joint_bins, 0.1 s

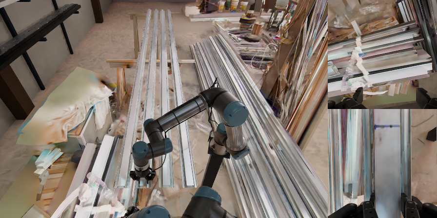R joints 128 -67 89 -112 -90 -69, 418 112 910, 1 1 -100, -96 -29 -1, 42. L joints 72 -127 112 -103 -82 -15, 369 434 1175, 48 -1 -88, 2 100 -1, 88. Camera 167 571 1920, 21 -72 -67, -96 -29 1

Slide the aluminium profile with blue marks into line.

128 128 128 128 128 128 4 128 128 128 128 128 128 255
